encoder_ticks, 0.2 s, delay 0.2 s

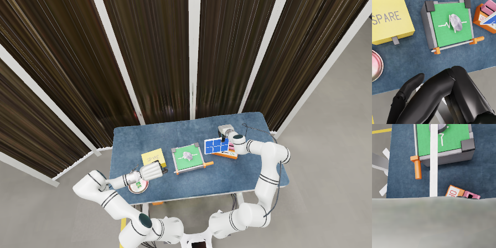R joints 85 -46 3 -95 -123 -24 92, 475 -219 205, -26 40 -88, 96 6 -26, 8, tips -15 100 102, -34 109 130, -30 86 77, -42 85 60, -61 80 54. L joints -57 -57 27 -90 -61 -96 -150, 309 161 247, 27 -37 -89, -9 -93 36, 33, tips 10 92 114, 33 121 142, 31 83 84, 45 84 68, 61 80 58. Camera -95 34 1296, 55 -3 -83, -10 -99 -3
3017,1521,2084,962,649,1772,3089,8,-15,100,102,-34,109,130,-30,86,77,-42,85,60,-61,80,54,1402,1396,2352,1027,1350,957,343,33,10,92,114,33,121,142,31,83,84,45,84,68,61,80,58

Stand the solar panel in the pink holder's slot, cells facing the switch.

3017,1468,2030,1089,797,1764,3027,0,-15,100,102,-34,109,130,-30,86,77,-42,86,60,-61,80,54,1470,1397,2360,993,1295,960,326,43,11,92,115,33,122,142,31,83,84,45,84,68,61,81,57
